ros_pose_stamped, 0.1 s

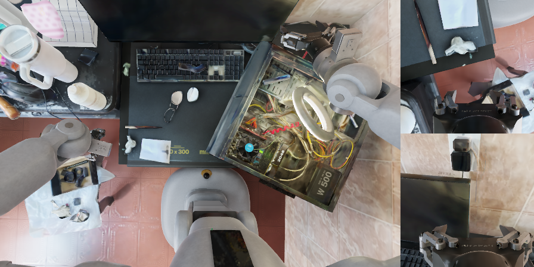R 657 -221 312, 80 12 -59, 16 -99 1, 102. L 294 426 73, -4 11 -99, -97 25 6, 69. Camera 295 74 971, 5 -2 -100, 2 -100 2
right_pose: {position: {x: 0.6569, y: -0.2210, z: 0.3115}, orientation: {x: -0.890, y: -0.072, z: -0.450, w: 0.030}}
right_gripper: {position: 0.1018}
left_pose: {position: {x: 0.2939, y: 0.4262, z: 0.0726}, orientation: {x: -0.611, y: 0.790, z: 0.054, w: 0.019}}
left_gripper: {position: 0.0687}

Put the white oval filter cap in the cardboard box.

left_pose: {position: {x: 0.3105, y: 0.3990, z: 0.0887}, orientation: {x: -0.605, y: 0.795, z: 0.050, w: 0.019}}
left_gripper: {position: 0.0698}
